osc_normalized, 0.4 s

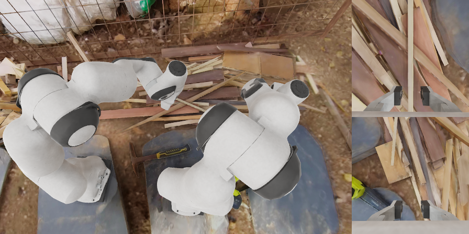R 372 -556 180, 0 -1 -100, 98 -17 0, 31. L 419 -111 126, -2 9 -100, -96 28 5, 30. Camera 80 -170 1098, 22 3 -97, 12 -99 0

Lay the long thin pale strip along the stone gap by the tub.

[0.000, 0.000, 0.000, 0.000, 0.000, 0.000, 0.19, -0.002, 0.010, -0.097, -0.009, 0.004, -0.007, 0.24]
